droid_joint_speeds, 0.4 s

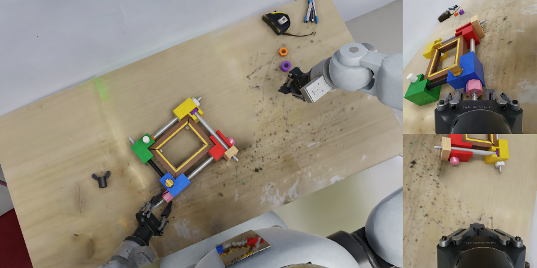R joints -7 10 -62 109 0 -9 -39, 392 -317 139, 28 27 -92, 92 19 34, 0. L joints 42 -26 75 -104 -7 -3 -27, 258 106 24, 50 -65 -57, -85 -24 -47, 42. Camera 145 41 1239, 20 -9 -98, -42 -91 0

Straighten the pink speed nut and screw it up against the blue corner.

[0.00, 0.00, 0.00, 0.00, 0.00, 0.00, 0.00, 1.00, -0.18, 0.08, -0.07, 0.01, -0.47, -0.19, 0.58, 0.58]
